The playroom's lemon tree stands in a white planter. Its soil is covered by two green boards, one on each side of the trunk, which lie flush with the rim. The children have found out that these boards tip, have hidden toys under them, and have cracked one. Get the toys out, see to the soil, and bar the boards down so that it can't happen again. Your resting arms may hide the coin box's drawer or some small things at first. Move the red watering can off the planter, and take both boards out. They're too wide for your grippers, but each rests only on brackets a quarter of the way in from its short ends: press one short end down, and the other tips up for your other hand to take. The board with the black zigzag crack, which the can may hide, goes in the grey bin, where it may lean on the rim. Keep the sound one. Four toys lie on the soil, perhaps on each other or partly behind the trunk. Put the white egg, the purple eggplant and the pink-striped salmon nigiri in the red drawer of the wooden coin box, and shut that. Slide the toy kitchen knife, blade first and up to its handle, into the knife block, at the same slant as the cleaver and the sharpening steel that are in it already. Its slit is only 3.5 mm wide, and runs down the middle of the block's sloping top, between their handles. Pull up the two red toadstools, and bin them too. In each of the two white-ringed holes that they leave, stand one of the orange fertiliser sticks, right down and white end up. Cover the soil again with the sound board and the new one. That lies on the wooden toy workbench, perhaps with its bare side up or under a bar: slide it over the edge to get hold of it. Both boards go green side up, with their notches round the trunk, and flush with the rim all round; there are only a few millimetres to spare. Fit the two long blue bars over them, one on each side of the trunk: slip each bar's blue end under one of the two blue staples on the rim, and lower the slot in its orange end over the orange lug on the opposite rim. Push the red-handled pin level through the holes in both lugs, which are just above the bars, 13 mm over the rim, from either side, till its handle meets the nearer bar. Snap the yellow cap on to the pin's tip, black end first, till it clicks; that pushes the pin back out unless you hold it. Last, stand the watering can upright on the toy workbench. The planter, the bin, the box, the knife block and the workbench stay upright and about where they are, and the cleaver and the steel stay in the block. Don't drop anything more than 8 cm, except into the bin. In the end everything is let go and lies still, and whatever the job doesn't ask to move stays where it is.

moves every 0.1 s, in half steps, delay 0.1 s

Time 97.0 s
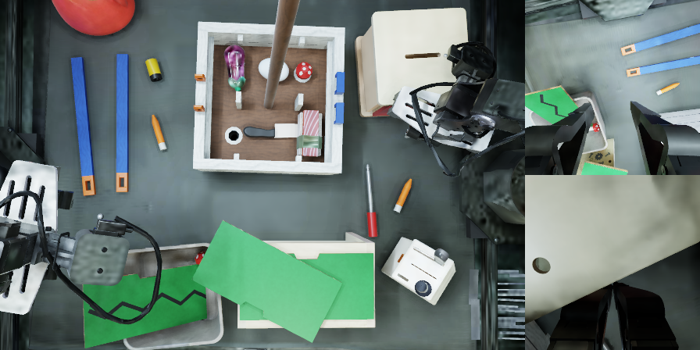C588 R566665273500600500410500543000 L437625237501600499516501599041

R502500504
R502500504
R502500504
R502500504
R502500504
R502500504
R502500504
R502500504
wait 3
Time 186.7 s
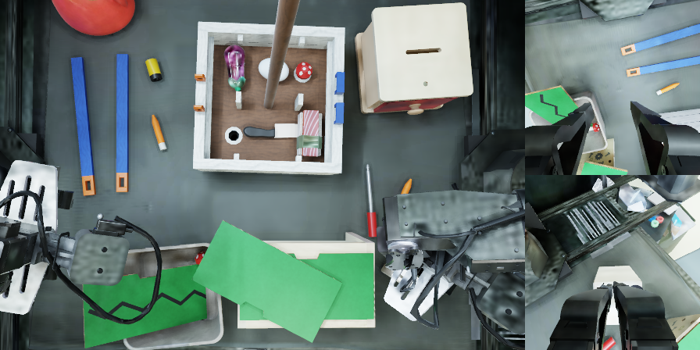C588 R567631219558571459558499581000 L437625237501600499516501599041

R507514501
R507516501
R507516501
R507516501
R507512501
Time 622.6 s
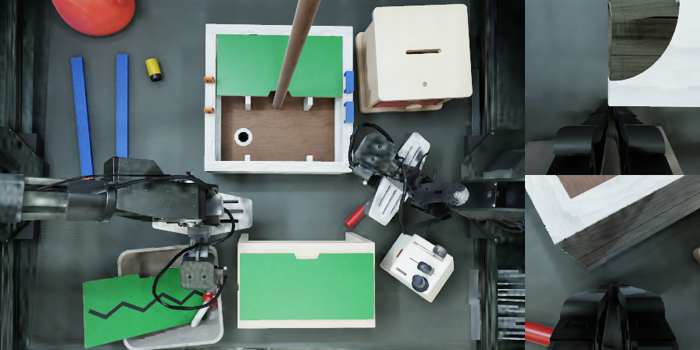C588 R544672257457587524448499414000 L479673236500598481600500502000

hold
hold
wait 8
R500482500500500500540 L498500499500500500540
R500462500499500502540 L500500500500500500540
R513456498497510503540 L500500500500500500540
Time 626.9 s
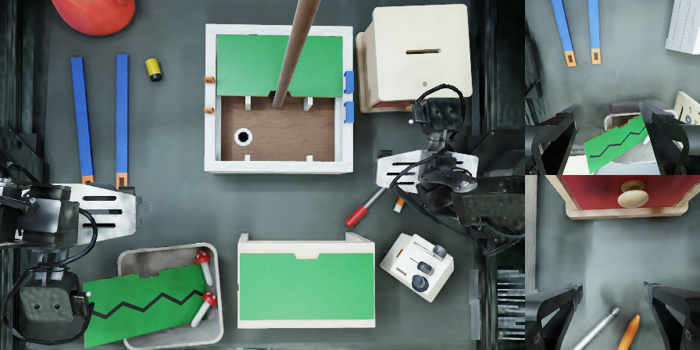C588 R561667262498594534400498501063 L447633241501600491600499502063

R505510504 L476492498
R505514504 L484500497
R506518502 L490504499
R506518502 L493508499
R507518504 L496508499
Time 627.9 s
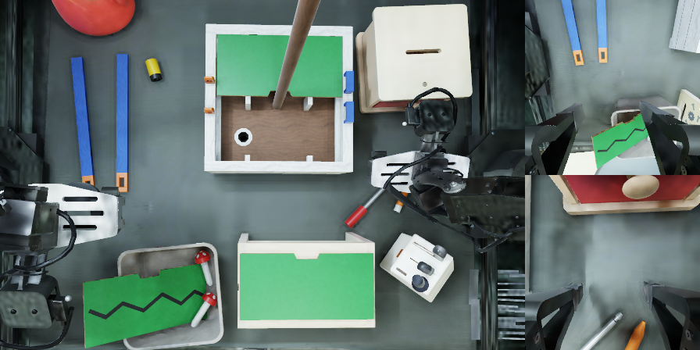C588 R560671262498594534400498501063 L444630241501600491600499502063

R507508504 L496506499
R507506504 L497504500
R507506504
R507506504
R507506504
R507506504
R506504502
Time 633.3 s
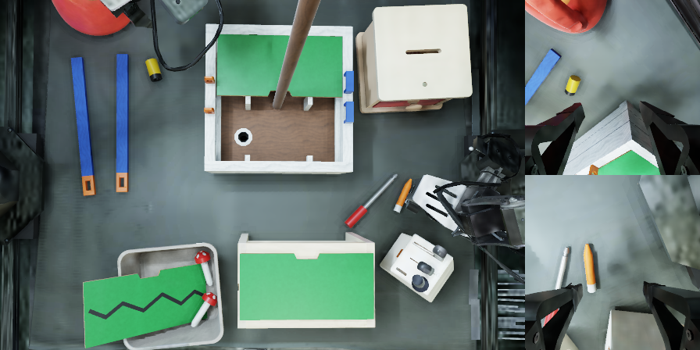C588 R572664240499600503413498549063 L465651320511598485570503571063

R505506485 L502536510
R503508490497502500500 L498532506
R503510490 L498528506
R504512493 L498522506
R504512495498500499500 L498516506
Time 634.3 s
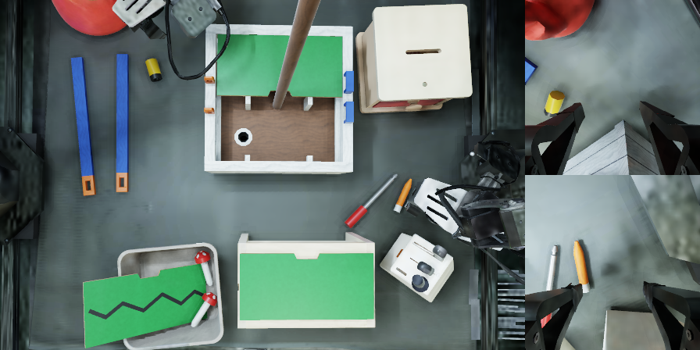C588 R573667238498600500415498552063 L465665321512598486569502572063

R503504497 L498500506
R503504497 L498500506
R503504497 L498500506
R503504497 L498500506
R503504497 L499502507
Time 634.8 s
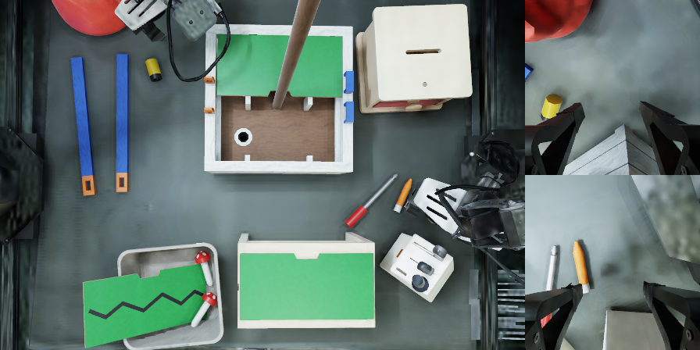C588 R573667238498600500415498552063 L465667321512598486569502572063

R503504497 L499500507
R503504497 L498496506
R503504497 L498492506
L498490506
L498490506
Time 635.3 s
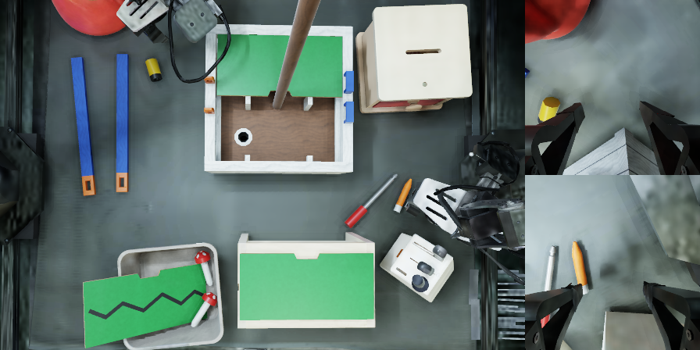C588 R573667238499600500415499552063 L465669321512598486570502572063

L496490507
L498490506
L498490506
L496490507
L498490506
L499490507
L499490507
L499490507
L499490507
L499484510
L497478513
L498480514
L501480514
L504484511
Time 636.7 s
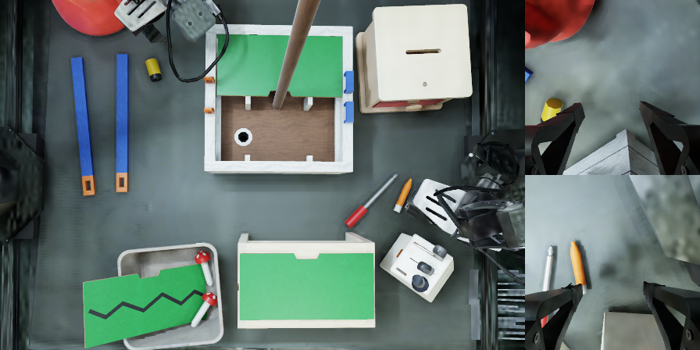C588 R573667237499600500415499552063 L465669321511598485569503572063

L505488507
L506490505
L503490505
L502490504
L502490501
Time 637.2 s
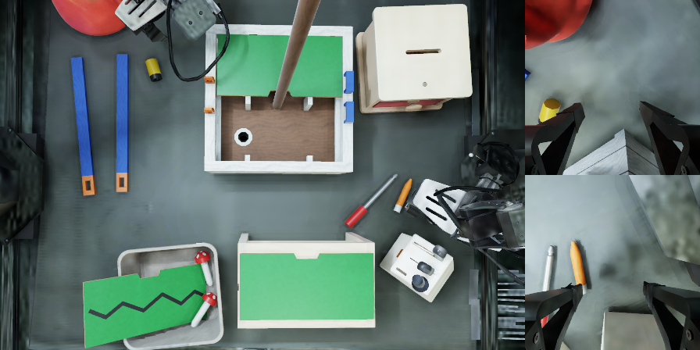C588 R573667237499600500415499552063 L465669321512598486569502572063

L502490501
L500490503
L502490501
L500490503
L503490503
L502490504
L503490503
L503490503
L502490504
L502490504
R500506500 L505490504
R500512500 L503492505
R502516501 L503496505
R504518501 L503502505
R507518504 L503504505
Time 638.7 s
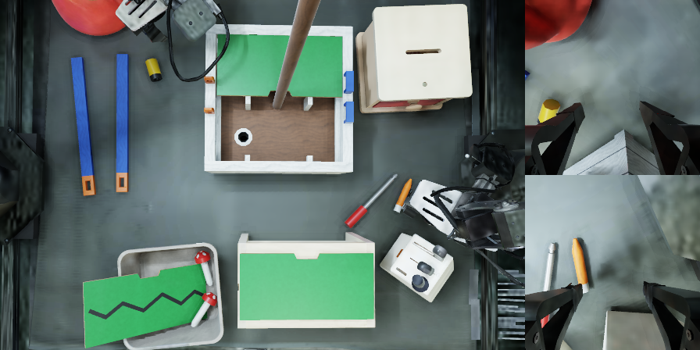C588 R572669237498600500415498552063 L465669321512598486569501572063

R510516503 L502506504
R512516505 L502506501
R512518505 L499506502
R512516505 L500506500
R510514503 L499506502
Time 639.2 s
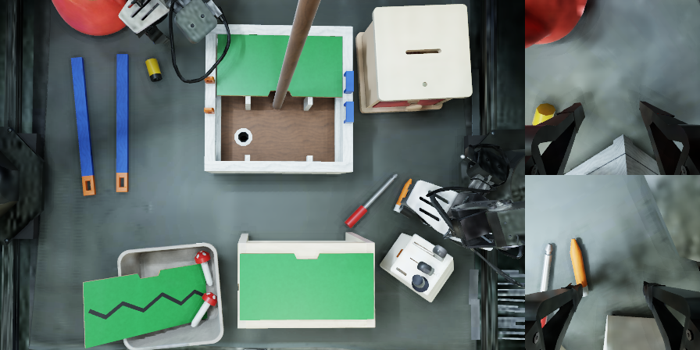C588 R572671237497600500415498552063 L465672322512598487569501572063

R512514505 L498508499
R512512505
R512512505
R513512506 L500494503
R515512505 L500494503
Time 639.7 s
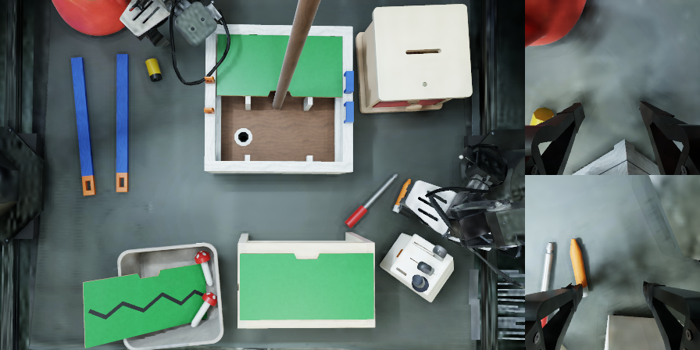C588 R571671237497600500414497552063 L465674321512598487569501572063

R515512505 L500494503
R513512506 L500494503
R513512506 L500494503
R515512505 L500494503
R515512505 L500494503
R515512505 L500494503
R515512505 L500494503
R515512505 L500494503
R515512505 L500494503
R515512505 L500496503
R519514506 L500496503
R523518510 L499496502
R528522511 L499496502
R528522511501502493500 L502496501
R529522509502502491500 L500496503
R529522509502502491500 L500496503
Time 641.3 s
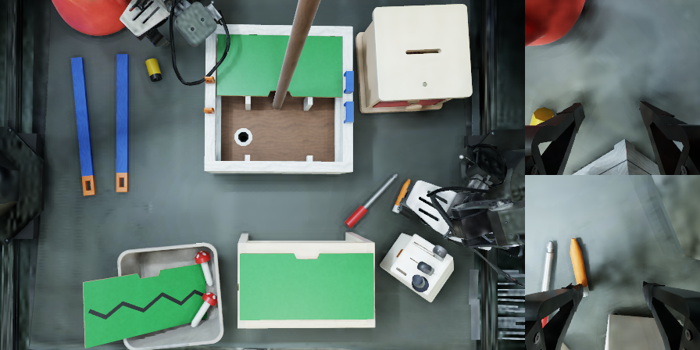C588 R571671237495600499414496552063 L465674321513598487569501572063

R528522511502500491500 L502496501
R528522511502500491500 L502494501
R529522509502502491500 L499496502
R528522511502500491500 L500496503
R529522509502500491500 L499496502
R529522509502502491500 L500496500
R528522511502500491500 L500494503
R528520511502502491500 L502494501
R528520511502502491500 L499496502
R528522511502500491500 L500494503
R528520511502502491500 L499496502
R528520511502502491500 L499496502
R528520511502500491500 L499496502
R528520511502502491500 L500494503
R528520511502502491500 L500494503
R528522511502502491500 L499496502
R528520511502500491500 L500494503
R528520511502502491460 L500494503501500498460
R528520511502502491460 L500494503501500498460
R538524511502502489460 L499496502500500500460
R529516509502502491470 L500494503500498500469
R516508506501500496482 L500494503501498498482
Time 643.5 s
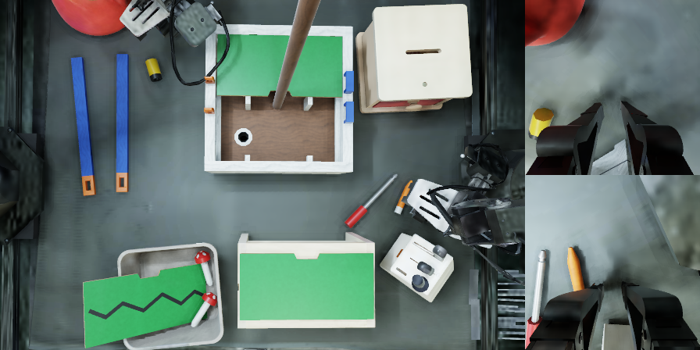C588 R573673237498600500415498552010 L465674321513598487570501572011

R515506505 L502494501
R512506505 L500494503
R512506505 L502494501
R512506505 L500494503
R515506505 L500494503
R515506505 L500494503
R512506505 L500494503
R512506505 L500494503
R512506505 L502496501
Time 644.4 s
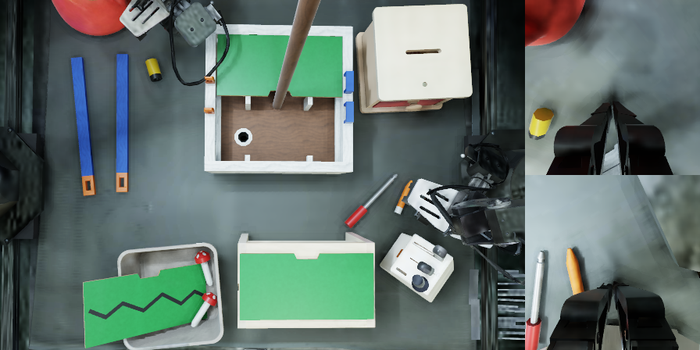C588 R573673238498600500415498552000 L465674321513598487569500572000

R512506505
R512506505
R510504503
R509504502
R507504504
R507504504
R507504504
R509504502
R509504502
R507502504
R507502504
R507504504
R507504501
R509504502
R507502504
R507486504500502500540
R506468502500502500540
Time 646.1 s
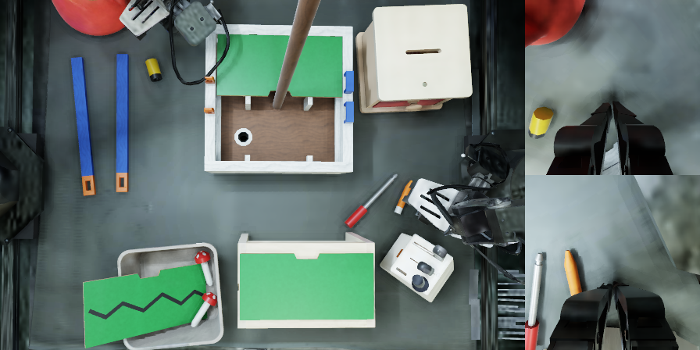C588 R574673238499600500415499552005 L465673321513598487569500572000

R503464505501500498540
R492464509500500500534
R484476513499500502520
R477486517499502502508
R479494516
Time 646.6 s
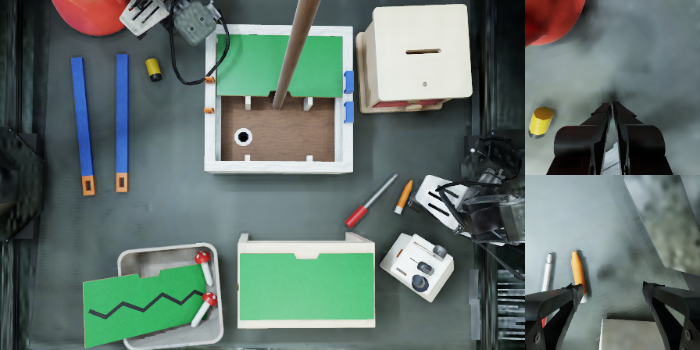C588 R574668240500600500414500551063 L465673321513598487569500572000

R480496514
R485496508
R488500508
R488502508
R486504507
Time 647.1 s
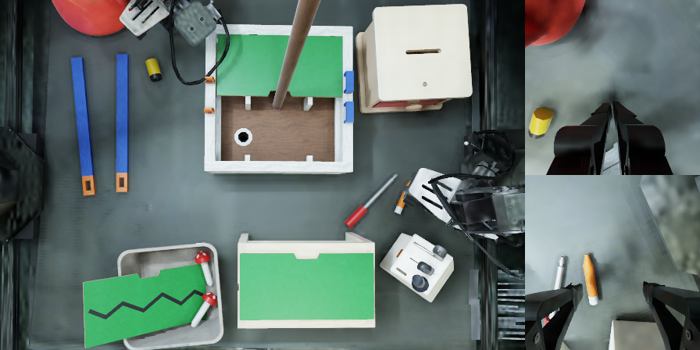C588 R572668242500600500414500551063 L465673321513598487569500572000

R488504505
R490506502
R490508502
R493506502
R497502503
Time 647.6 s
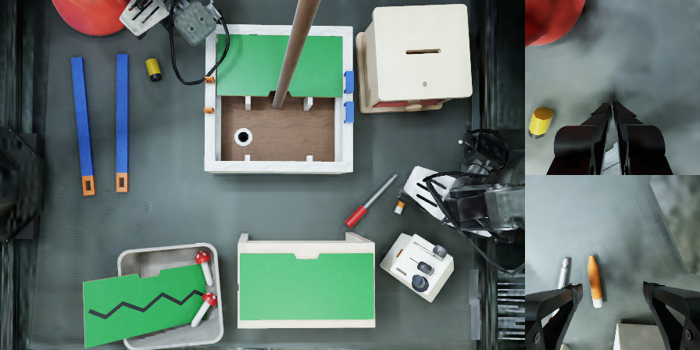C588 R571669242500600500414500551063 L465673321513598487569500572000

hold
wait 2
R492496501
R486490498
R486492498
R489494498
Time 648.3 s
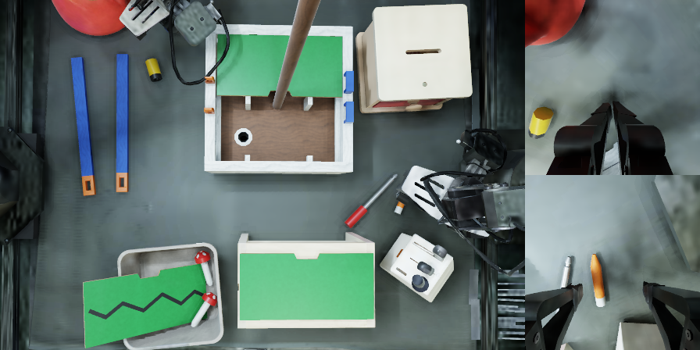C588 R570669242500600500414500552063 L465673321513598487569500572000

R493496499
R493494496
R493494496
R495496496
R494496498
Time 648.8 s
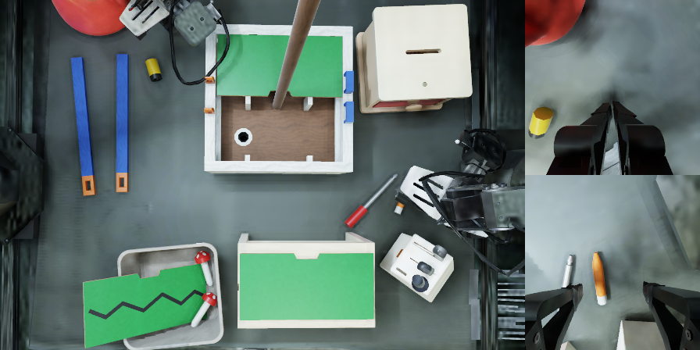C588 R570669242500600500414500552063 L465673321513598487569500572000

R494496498
R494496498
R493496496
R493496496
R494496498
R494496498
R494496498
R493496496
R494496498
R494496498
R494496498
R493502496
R488506495
R488510495
R493510496
R494510498
R498512499
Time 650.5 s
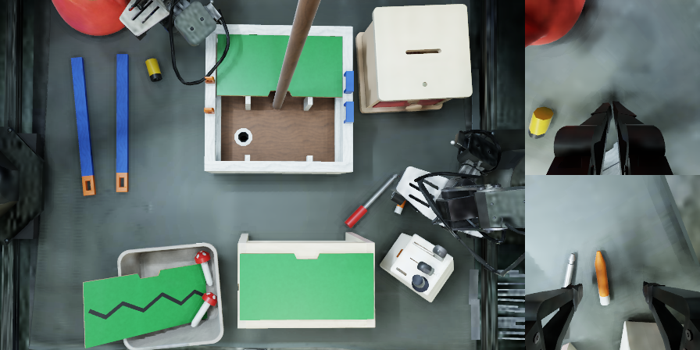C588 R568670242500600500414500552063 L465673321513598487569500572000

R503514500
R507514501
R510512501
R511508502
R510506501
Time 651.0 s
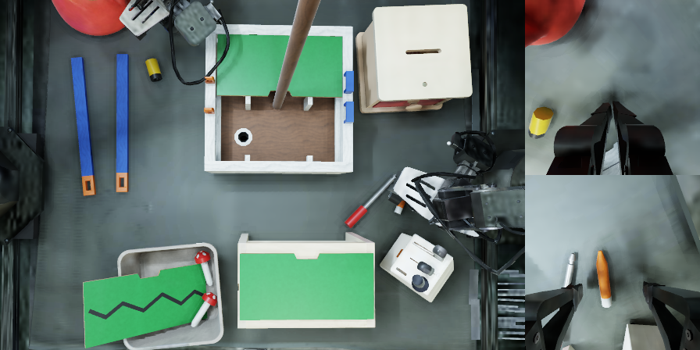C588 R568672242498600500414499552063 L465673321513598487569500572000

R507504501
R507504501
R507504501
R510504501
R510504501
R507504501
R507504501
R507504501
R510504501
R507504501
R510504501501500498460
R507504501501500498460
R507504501501502498460
R508504499501500498470
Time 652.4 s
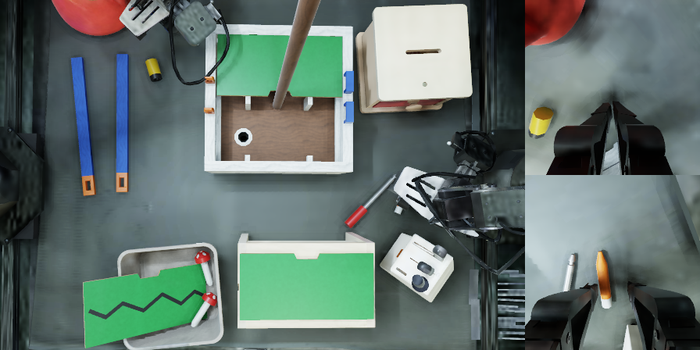C588 R568672242498600500415499552024 L465673321513598487569500572000

R508504499500500497482
R508504499500500497491
R508504499500500497491
R508504499501500498491
R507504501
R508504499
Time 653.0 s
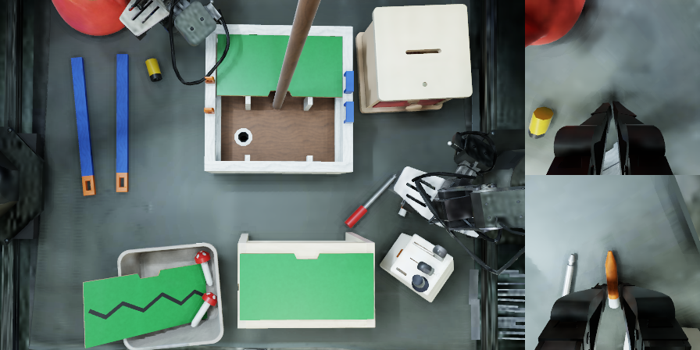C588 R568672242498600500415499553010 L465673321513598487569500572000

R508504499
R508504499
R508504499
R508504499
R508504499
R508504499
R508504499
R508504499
R508504499
R508504499
R508504499
R508504499
R506504500
R506504500
R507504501
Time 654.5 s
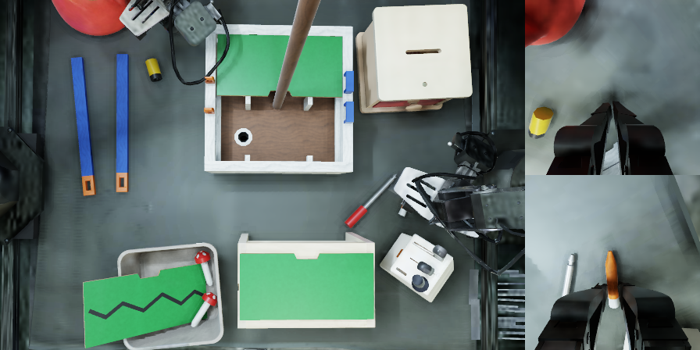C588 R568672242498600500415498553010 L465673321513598487569500572000

R506504500
R506504500
R506504500
R506504500
R506504500
R507504501
R506504500
R506504500498500499514
R506504500498500499513
R504502501498500499510
R502502501
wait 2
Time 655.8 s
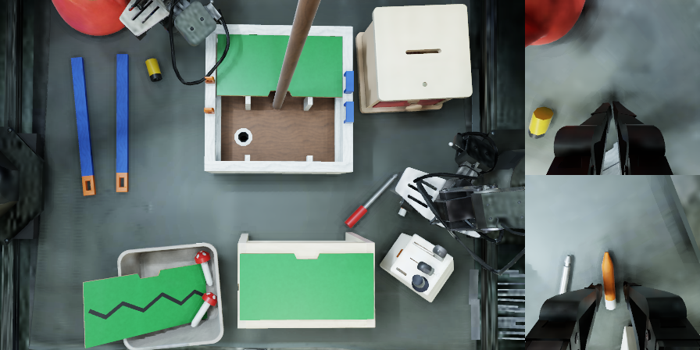C588 R568672242499600500415499552022 L465673321513598487569500572000

hold
R497502500500502500500
R497504500501504498500
R496502502
R496500502
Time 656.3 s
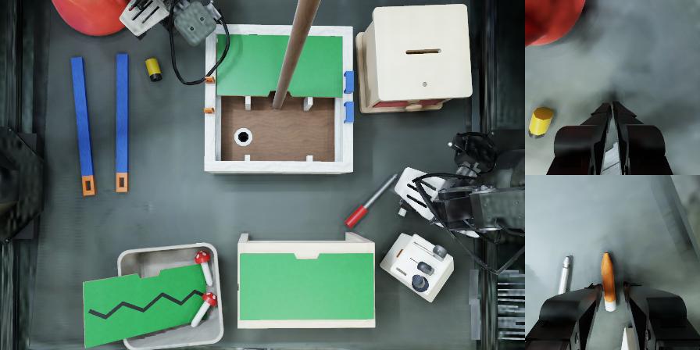C588 R569673242500600500415500553022 L465673321513598487569500572000

R494498500
R494498500
R493498499
R493498499
R494498500
R494496500
R493496499
R493496499
R494496500
R494498500
R493496499
R494496500
R494496500
R493496499
R493496499
R493496499
R493496499500502503478
R493496499500502503478
R493496499499502502490
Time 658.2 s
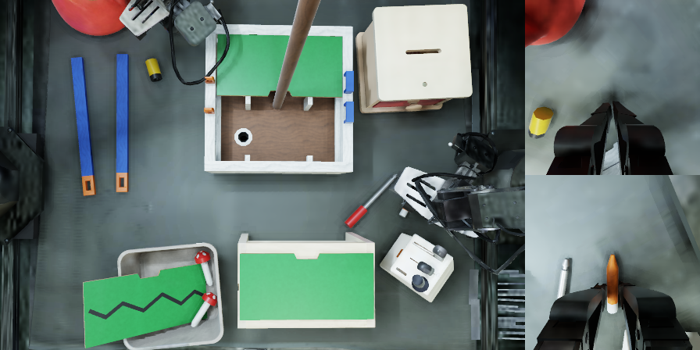C588 R569673242500600500416500554011 L465673321513598487569500572000

R494496500499502502490
R496496499499500502490
R493496499
R493496499
R494496500
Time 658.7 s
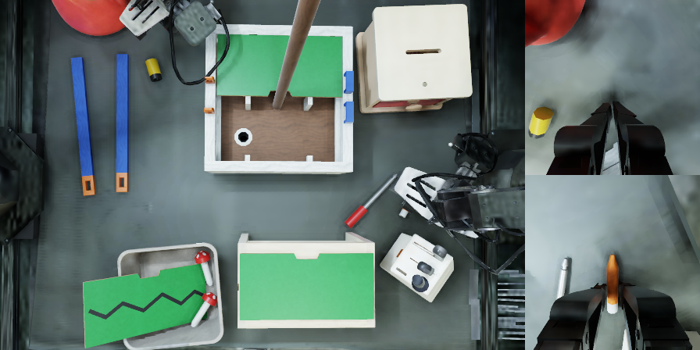C588 R569673242500600500416500554011 L465673321513598487569500572000

R493496499
R494496500
R493496499
R493496499
R493496499
R494496500
R494496500
R494496500
R493474499 L496476502499500502538
R494452500 L495452506498500499538
R489434504 L494426513501500498528
R485426508 L492410519503500497508
R479412519 L490396518
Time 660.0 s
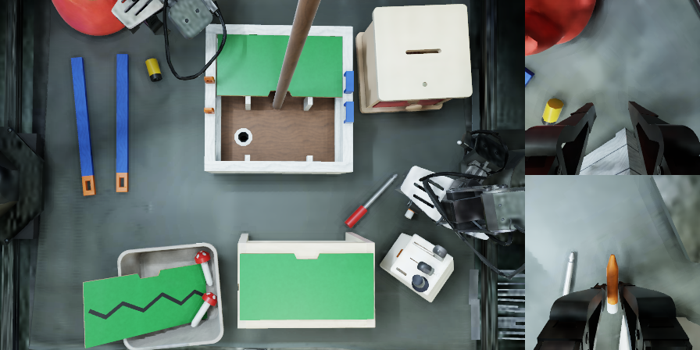C588 R569666242500600500416500554011 L464666322513598486570501572037

R475400526 L487382521
R468394528 L494386492505508497500
R462394528 L500392463509518492500
R447414515496504505490 L511422438512526492500
R432434505493506508490 L518450421512532492500
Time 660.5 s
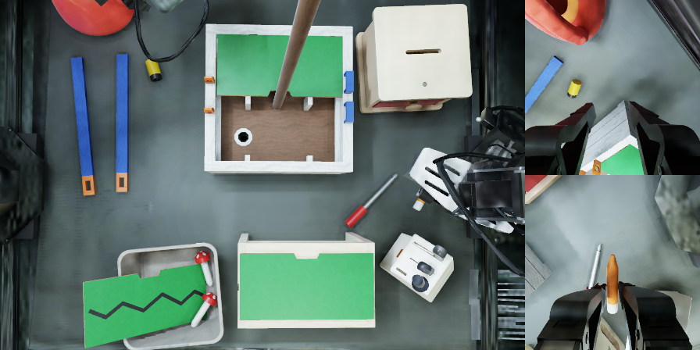C588 R563646247500600500416500554011 L462643320515598489573497568037

R426450497492504506490 L516474416509532492500
R420458492491504508490 L514478422509530492500
R417466489491506508490 L513478424509528492500
R413468488489506509490 L514480422510528495500
R437476494492504506490 L510488445507520495500
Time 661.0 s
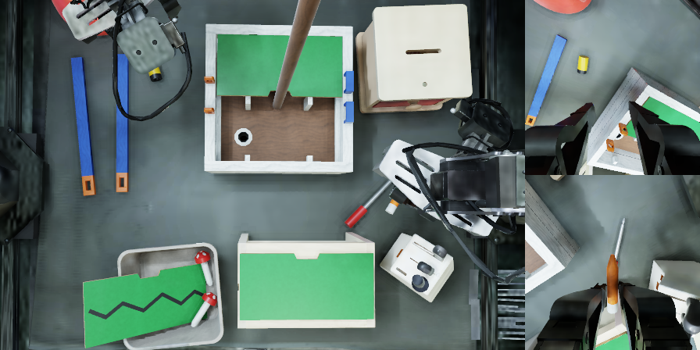C588 R548637246497600493418501557011 L465636304519598493585487551037

R436476492492504506490 L510488445505520497500
R427472490491504508490 L510486440508522497500
R415470488489506509490 L513482427510528495500
R438476492493504508490 L511490444507522495500
R438474492493504508490 L509490447507520495500
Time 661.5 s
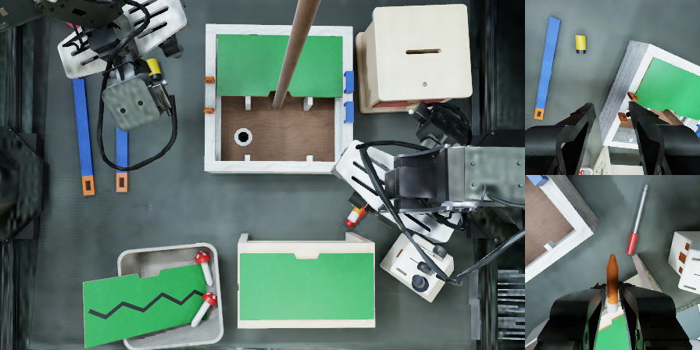C588 R534633243493599487420503559011 L468631290522597495592481535037

R427470490491506508490 L511488441508522497500
R415468488489506509490 L514482425510528495500
R438476492493506508490 L511490444505522497500
R447476494493506508490 L510492445507522495500
R443474493493506508490 L511488438510524495500
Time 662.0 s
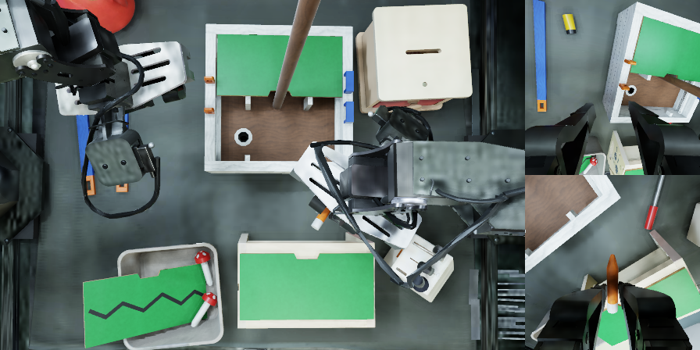C588 R521631241490598482421504561011 L470627278526596497595475520037

R438472492492506509490 L514484422510528495500
R459476496495504506490 L514484420510530495500
R479482500498502506490 L513486429510526495500
R489484504 L512488439508522497500
R490484502 L510492448507518498500
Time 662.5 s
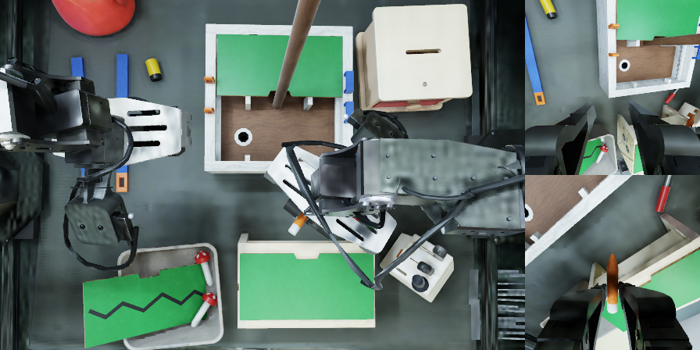C588 R514629239489597478422505562011 L473622263531595499595469499037

R492486503 L509496468504510498500
R492486503 L508496472504510498500
R492486503 L510496477504508498500
R492484503 L509496474504510498500
R492486503 L510494477503508497500
